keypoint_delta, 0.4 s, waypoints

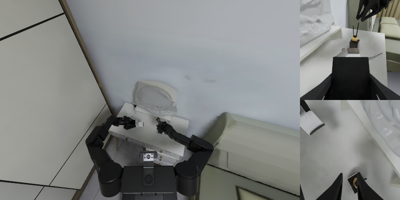R 72 1034 531, -43 69 58, 75 -9 66, 22. L -168 1063 569, 97 22 1, 1 0 -100, 50. Camera 1206, 0 78 63, 100 1 0

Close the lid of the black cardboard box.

R453509474492474520469469507 L500500500500500504500500495
